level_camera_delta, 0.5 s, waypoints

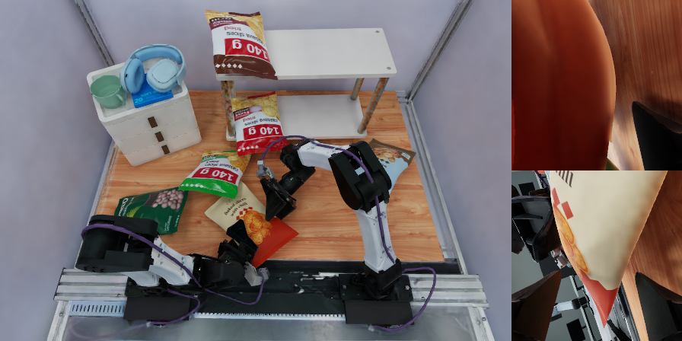R 33 884 353, -71 42 -57, 32 91 27, 83. L -65 900 312, 50 41 76, -26 91 -33, 83. Camera 953, -2 86 51, 100 2 0

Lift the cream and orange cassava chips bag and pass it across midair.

R482477507503509509501 L513487505488496475501
